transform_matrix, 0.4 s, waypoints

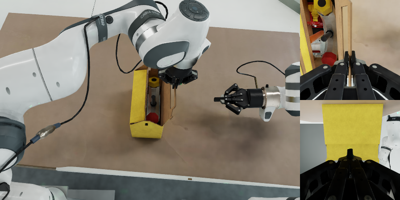R 423 -250 142, -2 98 -19, -100 -2 0, 0. L 410 -70 256, 2 1 -100, 3 -100 -1, 7. Camera 8 1 965, 43 2 -90, 7 -100 2
right matrix: 0.000 -1.000 -0.023 0.423 -0.189 -0.023 0.982 -0.250 -0.982 0.004 -0.189 0.142; gripper: 0.000
left matrix: 0.999 0.027 0.016 0.410 0.027 -1.000 0.006 -0.070 0.016 -0.005 -1.000 0.256; gripper: 0.007

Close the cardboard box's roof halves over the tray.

right matrix: 0.000 -1.000 -0.023 0.423 -0.189 -0.022 0.982 -0.250 -0.982 0.005 -0.189 0.142
left matrix: 1.000 0.023 -0.003 0.408 0.023 -1.000 0.002 -0.044 -0.003 -0.002 -1.000 0.257; gripper: 0.000
